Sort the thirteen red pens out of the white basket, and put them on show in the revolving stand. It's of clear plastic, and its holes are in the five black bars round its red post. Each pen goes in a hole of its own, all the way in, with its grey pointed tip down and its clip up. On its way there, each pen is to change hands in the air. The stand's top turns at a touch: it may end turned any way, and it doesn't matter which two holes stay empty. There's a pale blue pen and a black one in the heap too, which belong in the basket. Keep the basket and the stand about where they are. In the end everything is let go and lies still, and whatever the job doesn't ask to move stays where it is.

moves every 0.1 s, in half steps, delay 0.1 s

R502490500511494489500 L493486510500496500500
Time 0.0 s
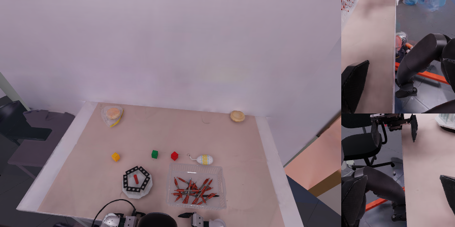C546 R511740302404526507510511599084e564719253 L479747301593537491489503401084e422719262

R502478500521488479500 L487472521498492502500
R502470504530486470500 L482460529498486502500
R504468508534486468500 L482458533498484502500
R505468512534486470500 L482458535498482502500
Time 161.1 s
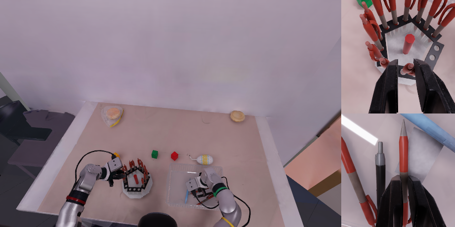C546 R542750345487599494471502596008e557685305 L448715352560574530546498411017e417680292

R500424504 L461440480
R484424501508484500494 L487438483494502496500
R468440496514470497494 L526458491486502493500
R461452490516460495494 L554474493479502489519
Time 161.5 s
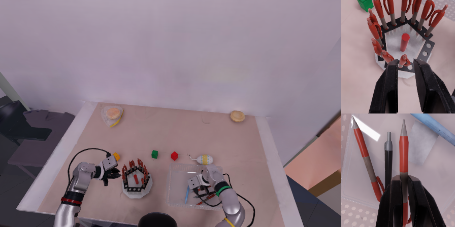C546 R543741344491599494468503595008e559680304 L446706349562573528545495411017e417677291

R463456490518456493494 L558480493479502489519
R465458490518456491494 L558484493479502491511
R463460490518456491494 L560486493479504491500
R463462490518456491494 L560490491479502489500
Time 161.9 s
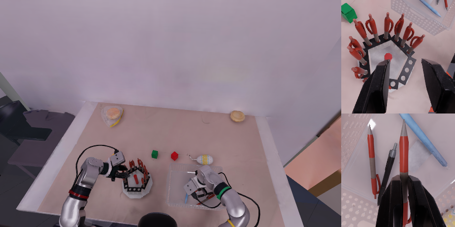C546 R538734341496600501446498584008e560675301 L456702348568571517542481411036e420677297

R465462488518456493494 L560494491477502489500
R465462490518456493494 L562494490479502489500
R463462490518456493494 L564490490479504487500
R461462492518456493494 L559494489479502487500
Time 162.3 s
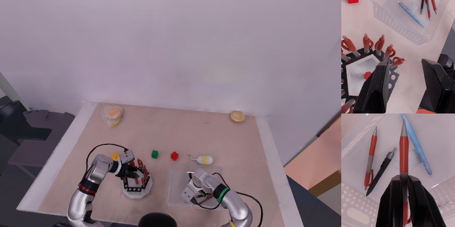C546 R533729339501600508427495568008e561671299 L467701346572569507539467414036e424677303

R463462490518456493494 L562494490481504487500
R465464492518456491494 L562494490481504487500
R465466492518456491494 L560494491481504487500
R467468492518454491494 L557494489481504487500
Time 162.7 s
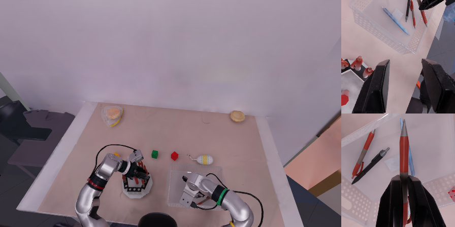C546 R528725337503598517412494547008e560669298 L478702344577563496534454418036e429678308

R467470490518454493494 L555496489483504487500
R469470490518454493494 L553498489483504485500
R469470492518456493494 L551500489481504485500
R469472492518456491494 L547502489481504485500
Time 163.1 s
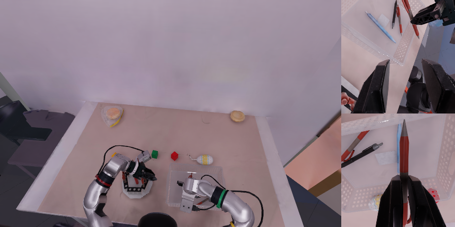C546 R523721335503597526403497522008e560667298 L487702342582556487528442424036e434680312

R471474492518456491494 L545502487481506487500
R473476491518454491494 L543504488481506487500
R476478493516456491494 L539506488483504487500
R482482497512470495494 L528504492489502491500
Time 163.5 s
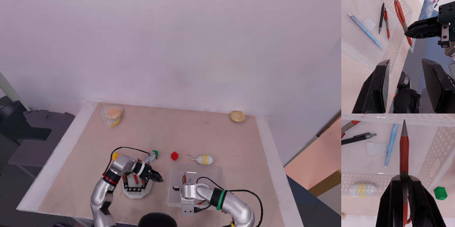C546 R520718333500594534400501497008e560665297 L495704341585548479522431431036e438683314

R484482497512472495494 L524500493491504490500e508500504
R484484497512472495494 L524500493491506490500e510498505
R486482497512474495494 L524504491489506491500
R490486499508482498494 L518502493494504494500
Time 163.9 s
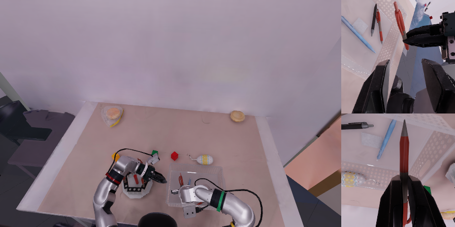C546 R518717332498592539402505481008e560664297 L498706340587542475517425436036e440685315

R490486499508482498494 L516502491494504494500
R490486499510480497494 L516504491492504494500
R488486499510476495494 L516506491492504492500
R488486499510476495494 L516504493492504492500
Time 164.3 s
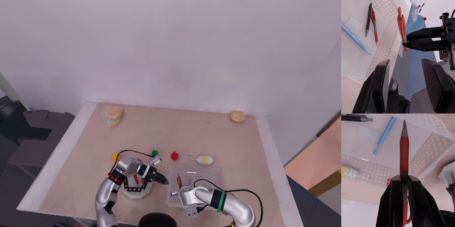C546 R517716332495591542405508471008e560664296 L501707339588538472514422440036e441686316

R490488501508484498494 L512502493494504494500
R492490500506492500494 L510498495
R494490502 L506498496
R494492502 L506498496
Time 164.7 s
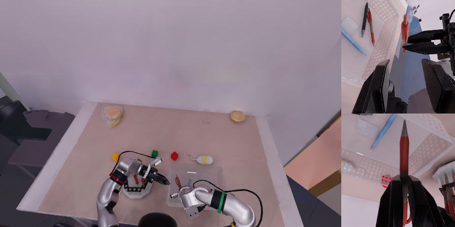C546 R516715331494590543407511464008e560664296 L502708338589534471512419442036e442687316

R494490502 L506496496
R494490502 L506496496
R496494500 L504496496
L504496498
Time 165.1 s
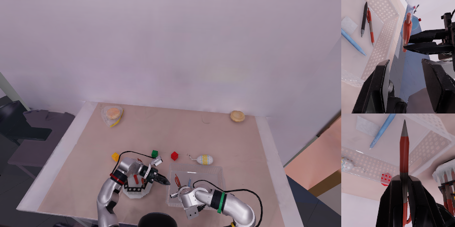C546 R516715332493589545407511464008e560664296 L502708338589534470512419443036e443688316

L502496498
hold
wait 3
L527496511500500500494
L555492521498502500494
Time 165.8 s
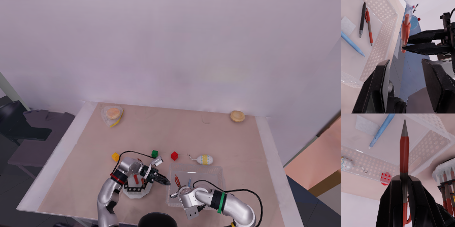C546 R515714332493589545407511464008e560664296 L503707338589534469511419442035e444687317

L554496525
L530506526498494504495
L515506521498494504495
L509506512500498504491
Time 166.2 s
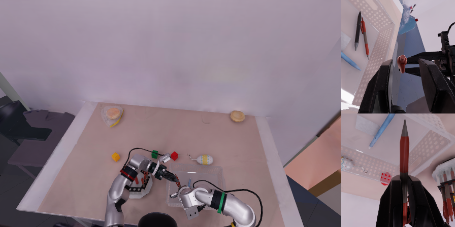C546 R515714332493589545407511464008e560664296 L512705341589532467509418443028e453685319

L500508508500498504493
L496508504
L498506502
L498506502
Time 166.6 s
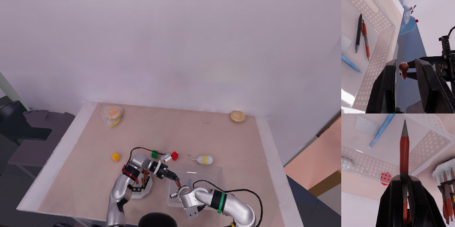C546 R515714332493589545407511464008e560664296 L513705342589532468509418443021e456684319

L498506502
L498506502500500502480
L500504500500500502480
L500502500500500500492
L500500500500500500494
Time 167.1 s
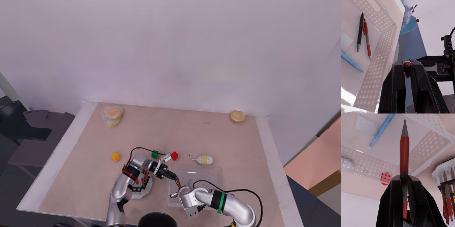C546 R515714332493589545407511464008e560664296 L513706342589533468510418443007e456684319

L500500500500500500494
L500500500500500500494
R500500500500500500520
R500500500500500500520
R500500500500500500514
hold
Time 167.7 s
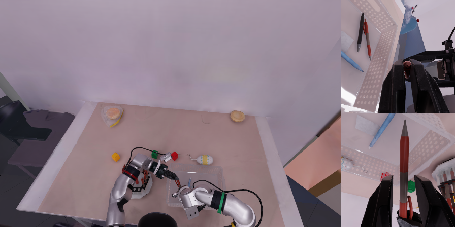C546 R515714332493589545407511464025e560664296 L513706342589533468510418443007e456684319

hold
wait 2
R501472486
R505446474
R506456470492512502506 L480496499510500505494
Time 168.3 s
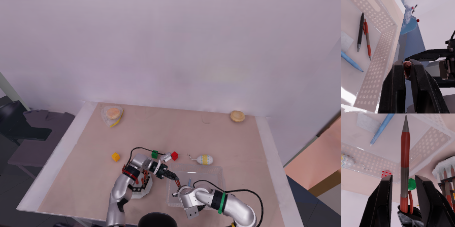C546 R516711331493588547407511464026e560663295 L513706342589533468510418443007e455684319

R507484478484526507506 L460492496521500509494
R509502487481538511500 L446486493527500511494
R514506493483542511500 L447482489527502511494
R516508495483544511500 L445480489527504511494
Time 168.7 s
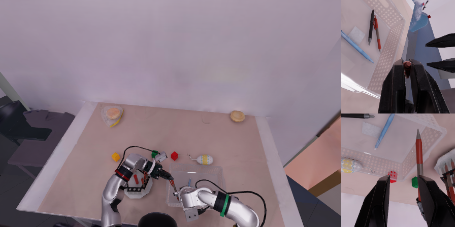C546 R517707328495591542403506477031e561660292 L505705342586543474516427434007e447682318

R518508497482544509500 L441480491527504511494
R520512497482542509500 L440478493529502510494
R522514499482542509500 L438478496529502512494
R524518501482544509500 L438480496529502512494
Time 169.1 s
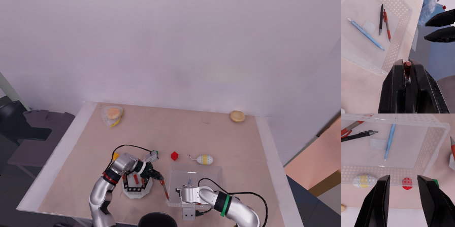C546 R519707328500594535400499501031e561660292 L494701341583553481520440423007e437679313

R526522501480546509500 L438480496529502512494
R530526500480544509500 L438486498529502512494
R530526500480542509500e504500496 L440486499529502512494
R532530502480542509500e502500496 L444490501529500512494
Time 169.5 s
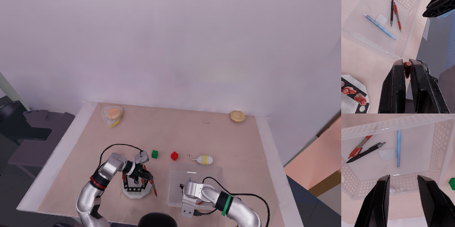C546 R524710328503596526404495527031e562662291 L482697340578561490523456413007e429675307

R534532504480544509500 L446492501529500514494
R536536504478544509500 L450496503529500514494
R536536504478542509500 L452500505529500514494
R536536506478540509500 L458506506529502512494
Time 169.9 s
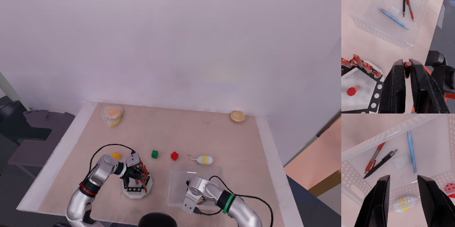C546 R530715329503599515414495550031e563662291 L473696340573569501526474407007e424673301

R537538508480540509500 L462510508527500513494
R539540510480540509500 L471516510529500512494
R541542510480540509500 L475520511531500512494
R539542510480538509500 L486512509520500507494
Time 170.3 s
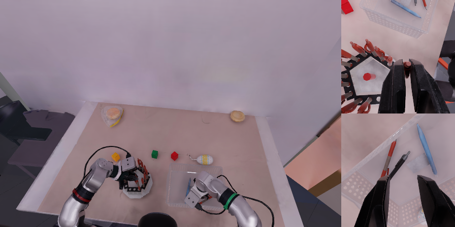C546 R537722331500600503428498570031e564666292 L466698340567573511526491404007e420673296

R533538508482532509500 L496502506512500501494
R527530509486526509500 L498496506
R520524507490520507500 L496498504
R516520503492516506500 L496498504
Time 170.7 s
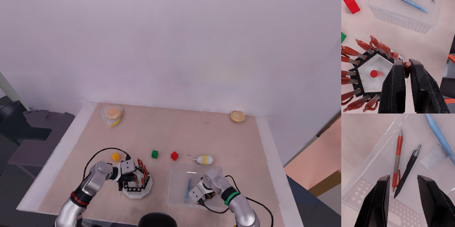C546 R543728332496600495443502582031e564669294 L466700341565574516526498403007e419674293

R512518501492514504500 L496498504
R510516501492512504500 L498498504
R510514501494510504500 L498498504
R508514502494510504500e494500508
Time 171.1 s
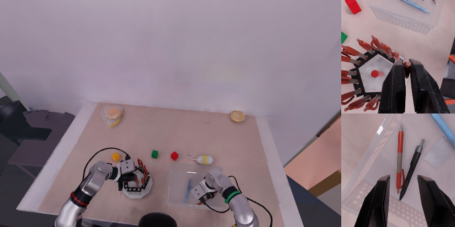C546 R546731333493599492450504587031e564671295 L465699341565574517526499404007e419674293

R508514502494508504500e492498508
R508512500494508502500
R504506500496504502500
hold
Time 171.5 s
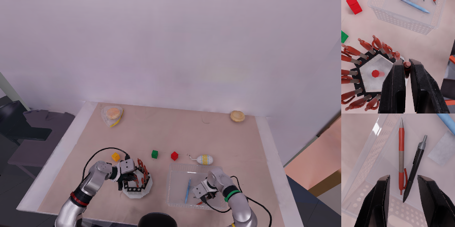C546 R547733334492599490454505589031e563671296 L465699341565574517527499404007e419674293

hold
hold
hold
R498532496498502502491 L502508498
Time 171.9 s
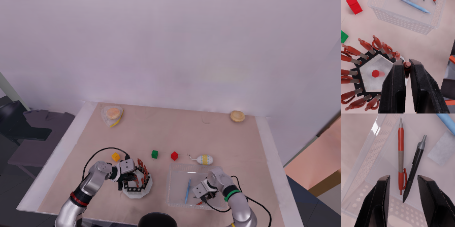C546 R547733334491599490454505589031e563671297 L465699341565574517527499404007e419674293

R498556496498502502491 L504512498
R500564496498500500495 L508514496
R506544502 L506508496
R504534502 L504508498
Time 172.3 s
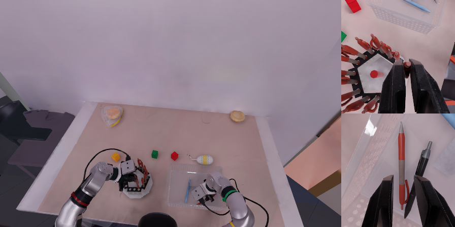C546 R546742333489599488455506589023e563674299 L466702341565574517527498404007e418675293

R504532500 L502510498
R502532496 L500510498
R504528498 L500510498
R504520498 L500506500
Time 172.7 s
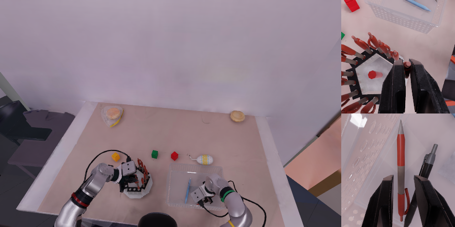C546 R545747333489599488455506589023e562677300 L466703341565574517527498404007e418675293

R504516498 L500508500
R506516498 L500510498
R506518498 L498514498
R506514498 L498510498
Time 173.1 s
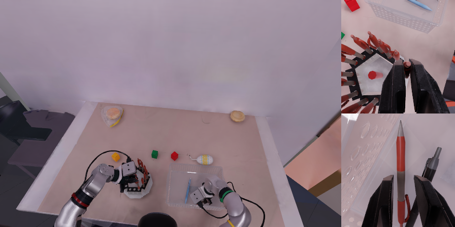C546 R545750332489599488455505589023e562678301 L466705341566573517527499404007e418676293

R506508498 L498512498
R506508498 L494516500
R506508498 L494516500
R506508498 L494516498496498504494
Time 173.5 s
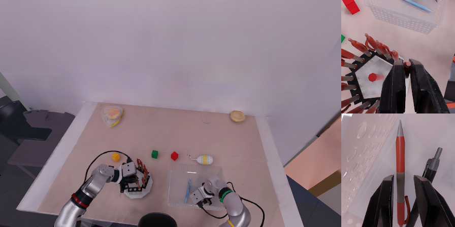C546 R545750332489599488454505589023e562678301 L467705341567572517525500403007e418676292

R506508498 L492516498494496504494
R506506496 L492516498494496504494
R504506496 L494516498494496504494
R504506496 L494514498494498504494
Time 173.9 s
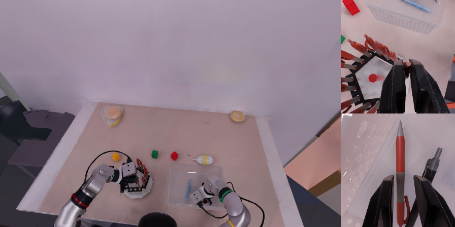C546 R545750332489599489454505589023e562678301 L467705341567572517525500403007e418676292

R504506496 L494514498494498504494
R504506496 L494514498496498502494
R504506496 L494514498
R504506496 L494514498496498504494
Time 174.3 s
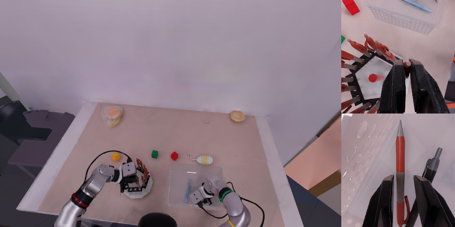C546 R545750332489599489454505589023e562678301 L467705341567572517525500403007e418676292

R504506496 L494514498494496504494
R504506496 L494514498494496504494
R504506496 L494514498494498504494
R504506496 L494484498496498504494
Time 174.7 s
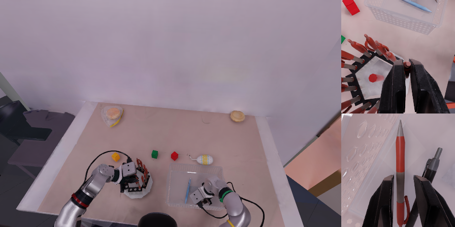C546 R545750332489599489454505589023e562678301 L467705341567572517525500403007e418676293

R504506496 L494454498
R504506496 L496456498
R504506496 L498476500
R504506496 L498494500
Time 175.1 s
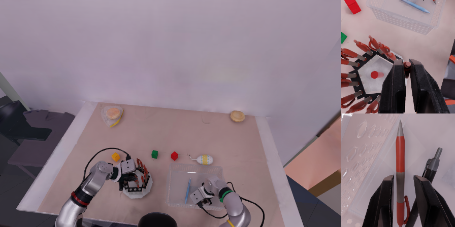C546 R545750332489599489454505589023e562678301 L466700341565574516526498404007e419674294

R504506496 L500494502
R504506496 L502494500
R504506496 L502492500
R504506496 L502494500
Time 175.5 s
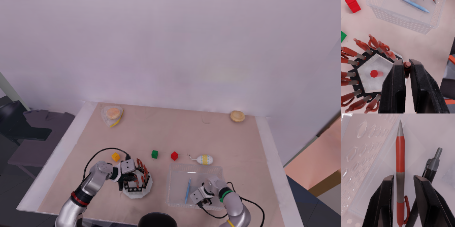C546 R545750332489599489454505589023e562678301 L466700341565574516527498404007e419674294

R504506496
R504506496
R504506496
R504506496
R504506496
R504506496
R504506496 L504508502
R504506496 L508518502
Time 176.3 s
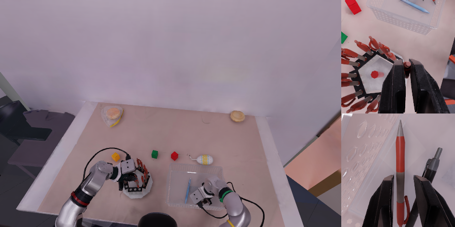C546 R545750332489599489454505589023e562678301 L466699341565574517526499404007e419674294

R504506496 L508524502
R504506496 L508524500
R504506496 L506518498
R504506496 L504518498
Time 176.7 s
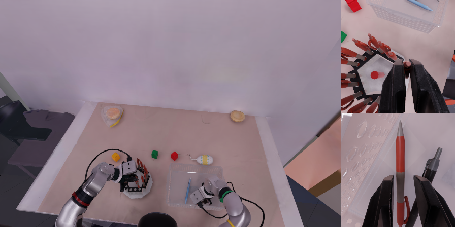C546 R545750332489599489454505589023e562678301 L466703341564575518527500404007e418675294

R504506496 L502518498
R504506496 L500516500
R504506496 L498514500
R504506496 L498516500
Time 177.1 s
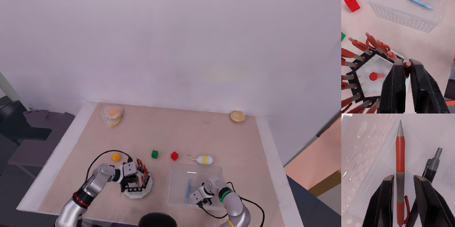C546 R545750332489599489454505589023e562678301 L467705341565574518526500403007e418676293

R504506496 L498512498
R504506496 L498508498
R504506496 L500506498
R504506496 L500506498
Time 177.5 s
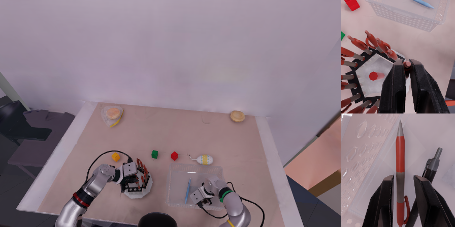C546 R545750332489599489454505589023e562678301 L466706342565574518526500403007e418676293

R504506496 L500506498
R504506496 L500506498
R504506496 L500504498
R504506496
R504506496
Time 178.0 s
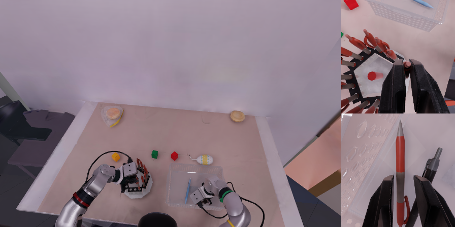C546 R545750332489599489454505589023e562678301 L466707341565574517526499403007e418676293

R504506496
R504506496
R504506496
R504506496
R504506496498500498477 L500522500
R504506496498500498477 L502542500
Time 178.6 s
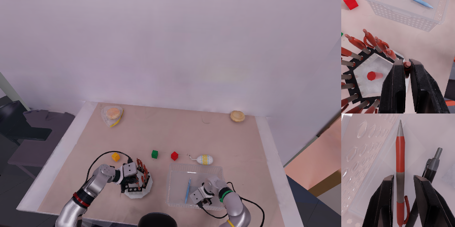C546 R545750333488599490454504589016e562678301 L466707341565574517526499404007e418677293

R508506492496500498491 L504546498
R508506492496500498493 L506536498
R508506492496500498493 L504518498500502498514
R508506492496502496493 L504506498500502500511
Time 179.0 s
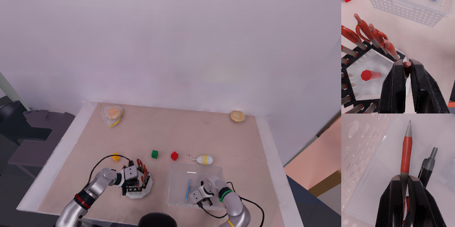C546 R545750333488599490454503589008e561679301 L466715341565574517527499404008e417679293

R506506492 L504500498500502500508
R506506492
R506506492
R506506492
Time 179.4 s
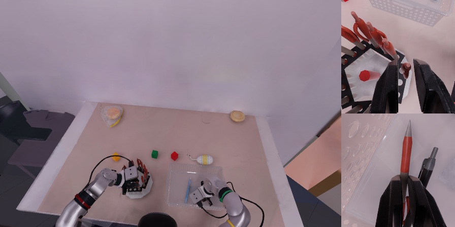C546 R545750333488599490454503589008e561678301 L466715341565574517527498404017e417679293

R506494494
R506482494
R506452496 L480468495
R500426506 L457436488
R473422522512486499493 L473440491494498498500
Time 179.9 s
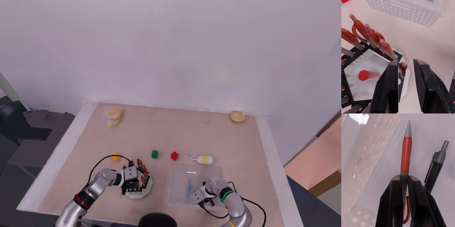C546 R548747331492599487455509589008e562677300 L465712340566574515526498403017e417678292

R446432531516476499493 L502464496488496497500
R446450531516474497493 L514486497486498497500
R446452531518472495493 L516488499484496495519
R444450531522468493493 L522484499482496493519
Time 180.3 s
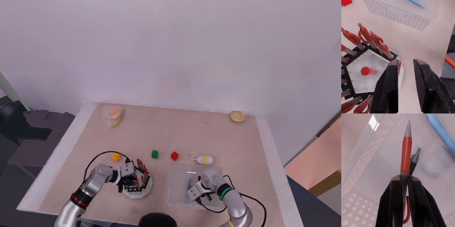C546 R541737335495600491446505584008e560671300 L465706339567574511526491404021e418676293

R438446530526462491493 L528486496478496493511
R439450525526462491493 L528488496476496493500
R441456519526462491493 L528492494476496493500
R445460517526462491493 L528494494476496493500
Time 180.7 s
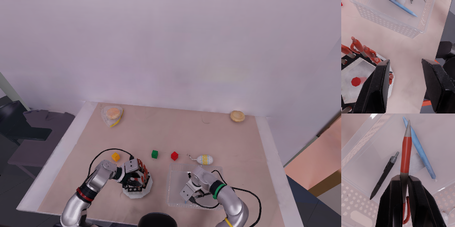C546 R532730338503600502429501570008e556667302 L470703339569572503526479406036e421676298

R447462511526462491493e486484503 L528496494474496493500
R446464509526462491493e486486501 L530496494474496493500
R446464505528460490493 L528498496476496495500
R450466501525460489493 L528500496476496495500
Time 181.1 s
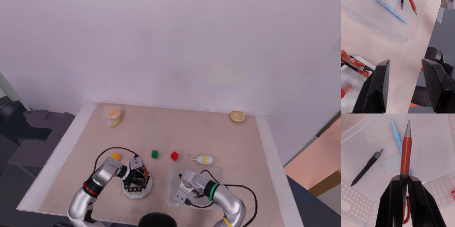C546 R524726339508599515415498553008e553664302 L476702338572570494526465410036e425676303

R450468497525460489493 L528500496476496493500
R450470495526460491493 L528500496476496493500
R453472491526460491493 L526500497476498493500
R453472489526460491493 L526500497476498495500
